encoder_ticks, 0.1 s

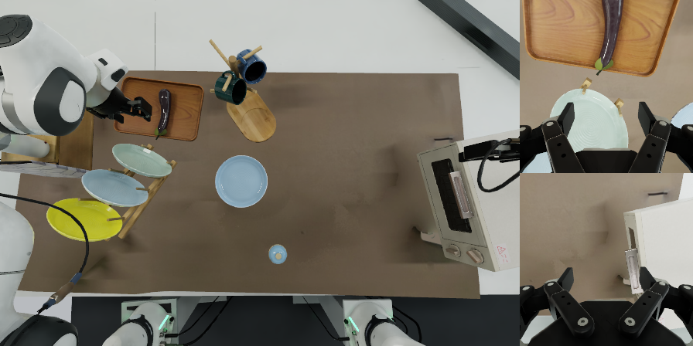R joints 3 -3 -12 -95 -2 93 -7, 538 -496 334, -1 0 -100, -2 -100 0, 87. L joints -6 25 -3 -76 -1 100 -8, 679 351 196, -5 -4 -100, 4 -100 4, 76. Camera 444 -6 866, 12 0 -99, 0 -100 0
2078,2015,1912,962,2030,3106,1973,87,1977,2332,2011,1188,2034,3181,1962,76

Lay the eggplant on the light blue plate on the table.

2078,2015,1912,962,2030,3106,1973,88,1962,2461,2014,1347,2057,3162,1967,76
